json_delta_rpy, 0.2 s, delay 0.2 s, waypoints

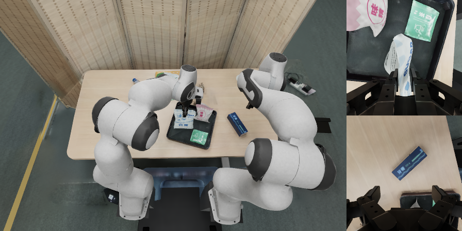R 449 -355 276, -1 0 -100, -96 28 1, 85. L 418 -8 157, -20 -1 -98, -98 1 20, 17. Camera -147 50 1190, 47 1 -88, 4 -100 1

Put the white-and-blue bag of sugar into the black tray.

{"right": {"position": {"x": -0.1, "y": 2.0, "z": -2.0}, "rotation": {"roll": -0.1, "pitch": -0.3, "yaw": 0.4}}, "left": {"rotation": {"roll": 0.1, "pitch": 0.3, "yaw": -0.3}, "grip": 0.67}}
